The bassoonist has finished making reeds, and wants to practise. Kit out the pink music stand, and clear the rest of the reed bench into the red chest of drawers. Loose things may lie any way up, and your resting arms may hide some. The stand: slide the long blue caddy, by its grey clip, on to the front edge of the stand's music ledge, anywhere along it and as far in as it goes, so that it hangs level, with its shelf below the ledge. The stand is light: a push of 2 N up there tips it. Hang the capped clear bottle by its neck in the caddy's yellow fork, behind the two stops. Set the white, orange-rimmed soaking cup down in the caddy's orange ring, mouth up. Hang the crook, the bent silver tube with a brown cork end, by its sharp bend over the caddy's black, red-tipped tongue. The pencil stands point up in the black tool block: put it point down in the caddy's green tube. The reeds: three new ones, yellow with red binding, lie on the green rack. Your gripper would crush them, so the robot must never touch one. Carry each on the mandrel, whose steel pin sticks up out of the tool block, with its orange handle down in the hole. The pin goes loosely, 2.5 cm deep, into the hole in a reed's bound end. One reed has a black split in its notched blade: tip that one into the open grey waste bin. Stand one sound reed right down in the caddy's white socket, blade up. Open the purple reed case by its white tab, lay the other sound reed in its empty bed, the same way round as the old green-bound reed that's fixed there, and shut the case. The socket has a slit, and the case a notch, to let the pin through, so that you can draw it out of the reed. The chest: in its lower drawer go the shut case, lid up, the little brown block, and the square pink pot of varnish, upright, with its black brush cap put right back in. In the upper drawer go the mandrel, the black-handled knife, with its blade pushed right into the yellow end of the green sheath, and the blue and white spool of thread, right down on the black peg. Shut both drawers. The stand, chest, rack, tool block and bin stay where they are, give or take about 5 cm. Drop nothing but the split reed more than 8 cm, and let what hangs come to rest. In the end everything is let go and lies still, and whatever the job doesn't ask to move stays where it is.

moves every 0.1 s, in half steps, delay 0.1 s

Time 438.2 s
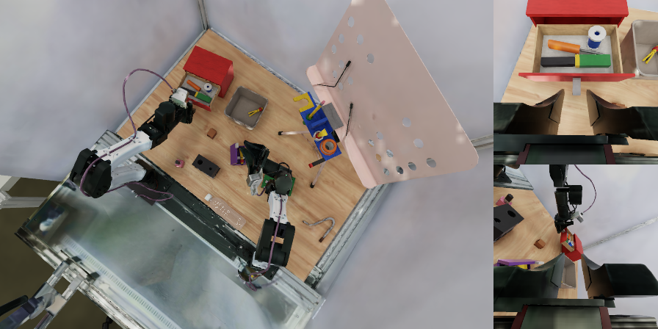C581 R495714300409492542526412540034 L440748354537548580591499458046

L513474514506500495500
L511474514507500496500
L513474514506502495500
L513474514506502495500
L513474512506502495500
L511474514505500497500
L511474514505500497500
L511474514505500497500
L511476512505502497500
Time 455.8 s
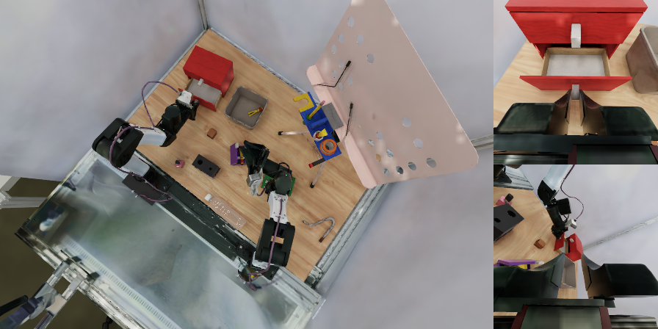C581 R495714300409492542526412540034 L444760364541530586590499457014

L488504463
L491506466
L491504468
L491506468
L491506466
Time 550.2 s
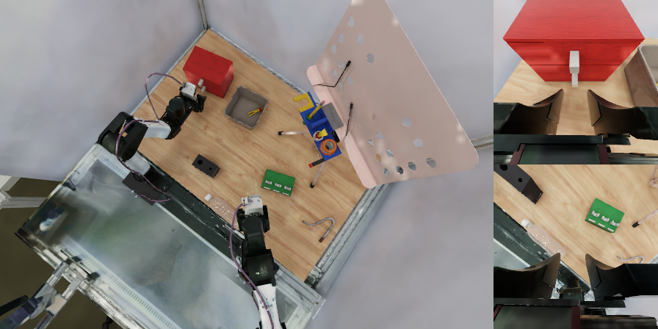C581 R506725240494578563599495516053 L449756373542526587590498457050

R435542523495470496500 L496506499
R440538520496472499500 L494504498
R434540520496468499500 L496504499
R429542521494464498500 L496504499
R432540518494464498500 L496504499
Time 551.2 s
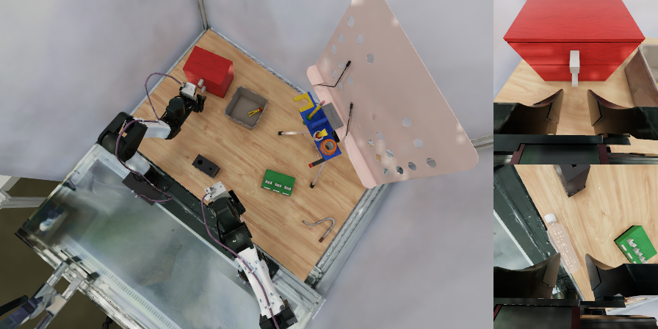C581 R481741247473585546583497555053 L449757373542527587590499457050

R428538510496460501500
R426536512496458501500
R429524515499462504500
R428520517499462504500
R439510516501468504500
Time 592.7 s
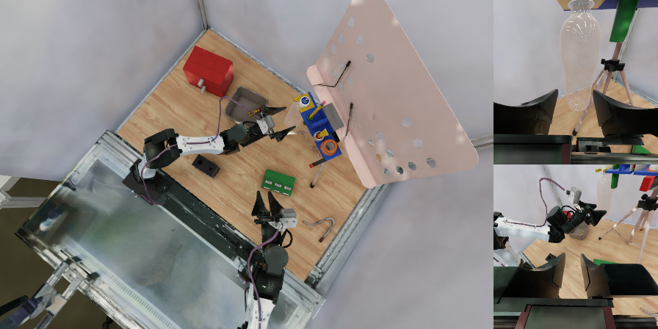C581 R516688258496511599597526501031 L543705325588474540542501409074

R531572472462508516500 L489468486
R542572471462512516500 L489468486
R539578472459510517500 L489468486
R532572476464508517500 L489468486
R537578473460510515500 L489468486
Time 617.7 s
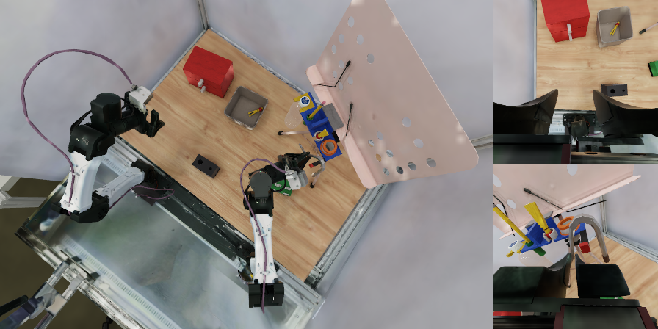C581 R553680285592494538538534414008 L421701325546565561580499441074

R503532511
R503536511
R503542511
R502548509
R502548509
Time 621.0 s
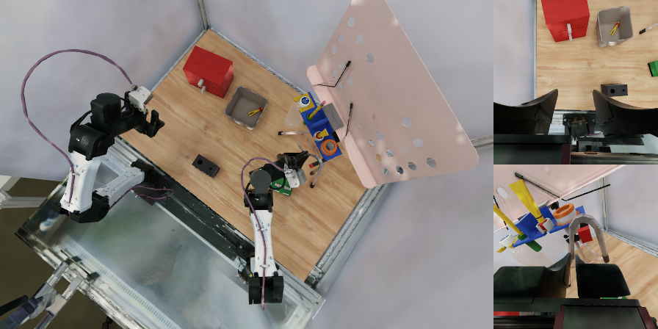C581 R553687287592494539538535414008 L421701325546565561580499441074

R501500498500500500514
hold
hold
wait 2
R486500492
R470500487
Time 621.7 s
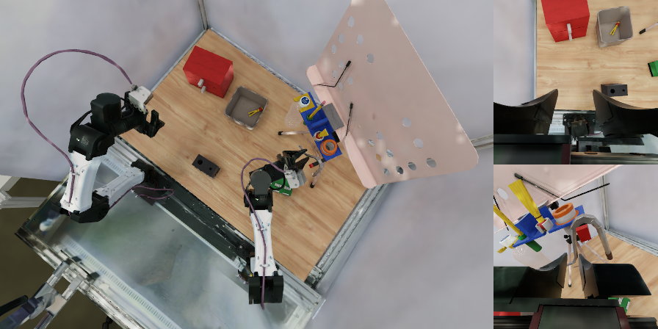C581 R553687287592494539538536415023 L421701325546565561580499441074

R470498487
R465500484
R466494482
R466492480
R469488478
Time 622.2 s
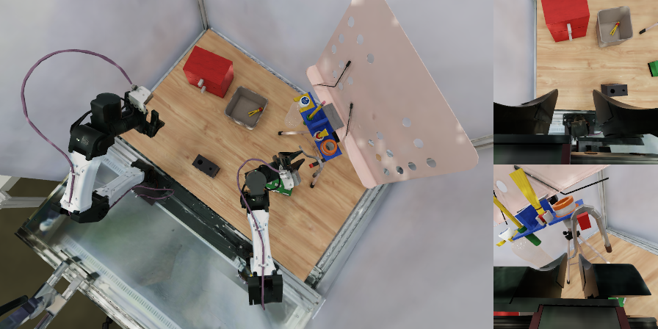C581 R549689286592495538538534414023 L421701325546565561580499441074

R473486479
R475488480
R474488482
R476490483
R482488484
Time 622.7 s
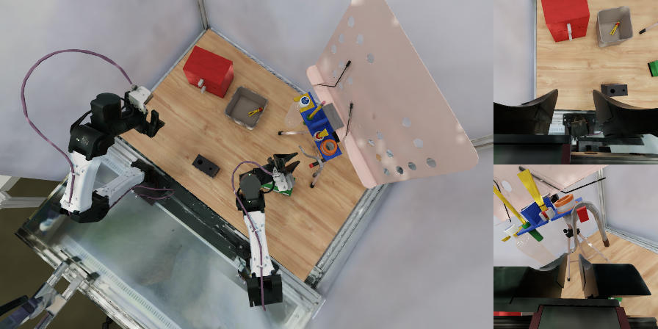C581 R545689284592495538537534414023 L421701325546565561580499441074

R487488486
R491488489
R490488491
R490490491
R490490493
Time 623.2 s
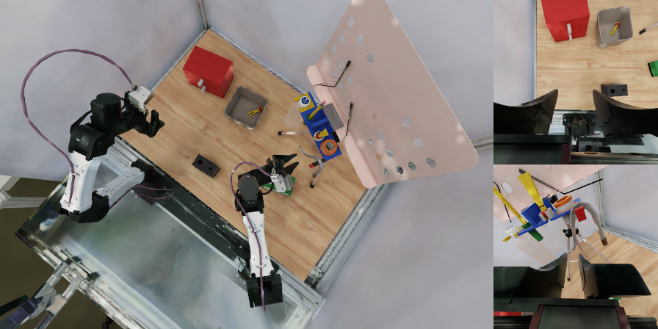C581 R545688283593495537536535414023 L421701325546565561580499441074

R490490493
R490490493
R490490493
R490490493
R492492493
R495494494
hold
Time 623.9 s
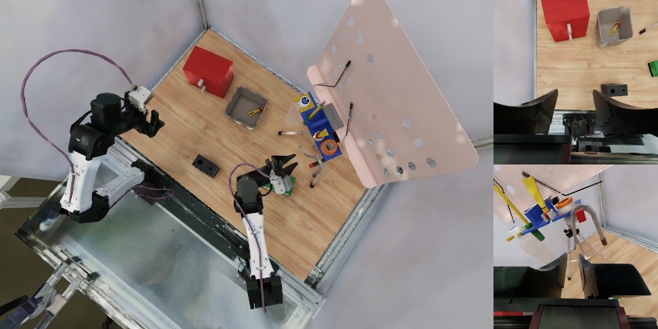C581 R544687283593494537537536414023 L421701325546565561580499441074

hold
R498504501
hold
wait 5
R503508482491494504500
R506512464483486508500
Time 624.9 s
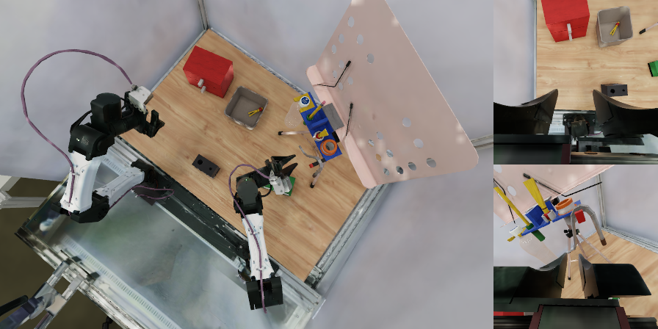C581 R544687282592494538537535414023 L421701325546565561580499441074

R508516450478482510500
R509518446475478514500
R510534453471476514500
R509546461464476515500
R510544459464476515500
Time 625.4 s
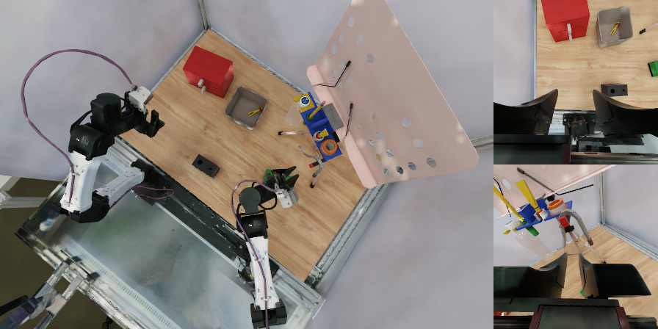C581 R544688272587505548545527415023 L421701325546565561580499441074

R509534455468476518500
R509524448472476519500
R509516446473476519500
R507512448476476518500
R504512449476476518500
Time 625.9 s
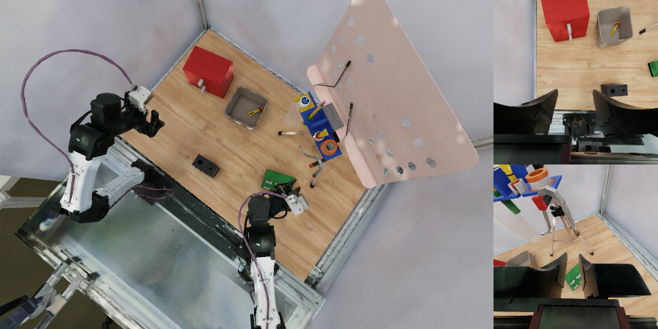C581 R546694262579522557555515418023 L421701325546565561580499441074

R504512451476476518500
R502510451474476517500
R503508449472476517500
R501508448473474515500
R501508446473474515500
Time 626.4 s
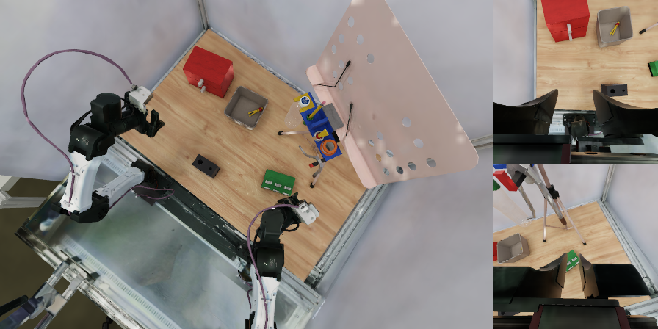C581 R548697252570537561562509422023 L421701325546565561580499441074

R499510446473472515500
R497506447475472515500
R494506448475470515500
R493504454477470516500
R491500460479472515500
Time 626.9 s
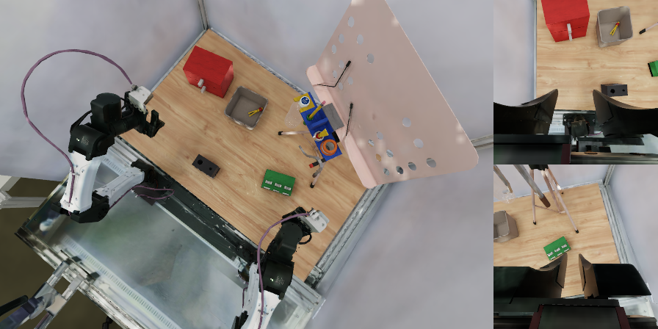C581 R551701241560553560570502429023 L421701325546565561580499441074

R490498470484474512500
R488496478489476509500
R491496483491480508500
R494490486494484507500
R498484487494486505500
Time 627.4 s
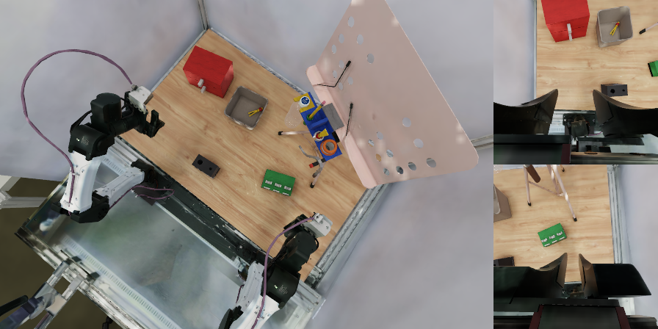C581 R550704234549564560577500437023 L421701325546565561580499441074

R499484489494488505500
R501486490494488505500
R500488492497490503500
R501484496501494502500
R499484502
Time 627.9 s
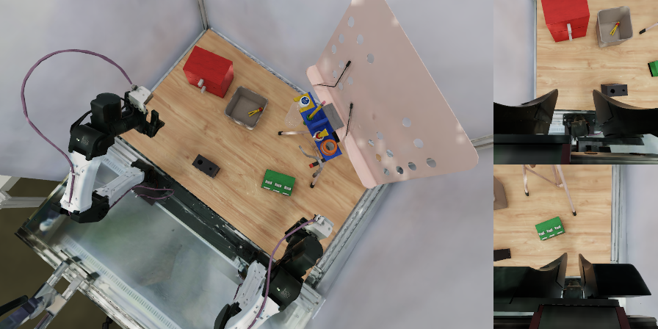C581 R550705230544568558581499441023 L421701325546565561580499441074

R501480504
R503478505
R503478505
R505478506
R505478506
R505478506
R505478506
R505478506
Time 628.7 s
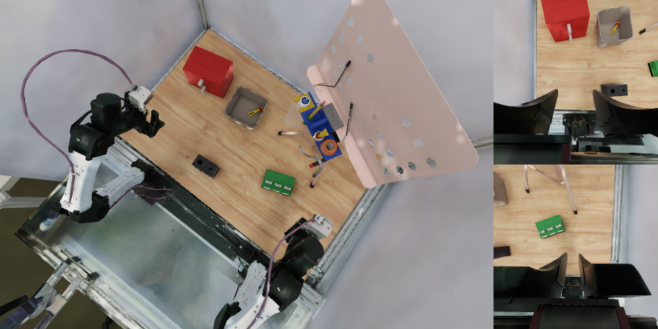C581 R550705230542569559582499442023 L421701325546565561580499441074

R505480506
R503488503
R503494503
R503496503
R504496501
R502496501
R502494501
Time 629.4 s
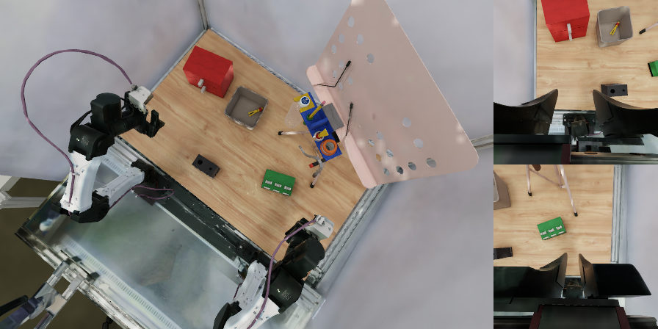C581 R550703231543568560582500442023 L421701325546565561580499441074

R501496502
R501496502
R501496502
R501496502
R501496502
R501496502
R501494502
R502496501
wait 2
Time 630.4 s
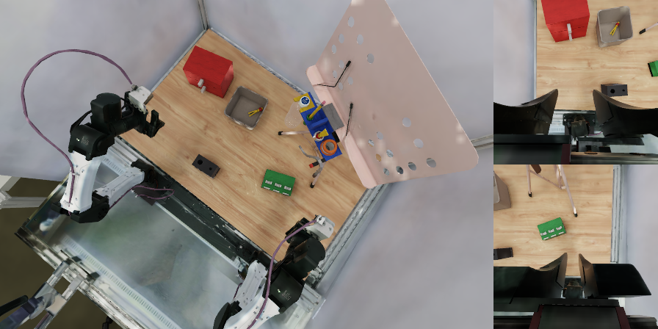C581 R550703231543568560582500442023 L421701325546565561580499441074

hold
hold
hold
hold
hold
hold
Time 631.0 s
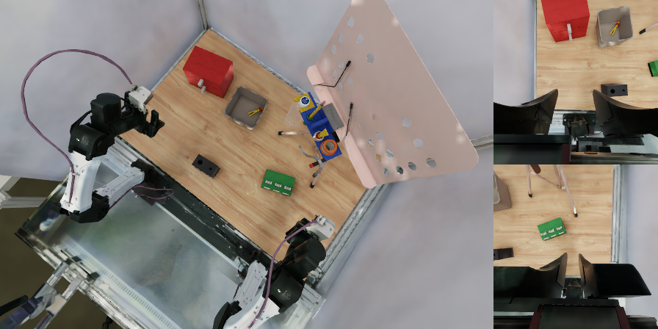C581 R550703231543568560581500442023 L421701325546565561580499441074

hold
hold
hold
hold
hold
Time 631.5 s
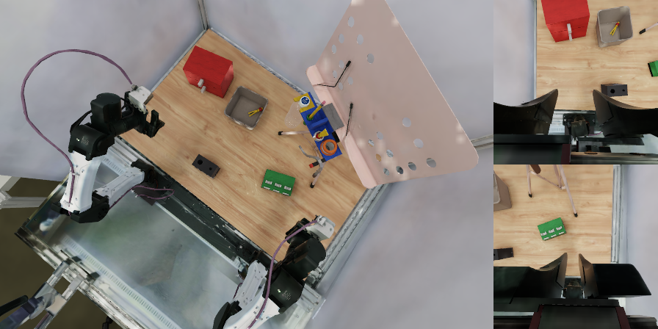C581 R550703231543568560581500442023 L421701325546565561580499441074

done
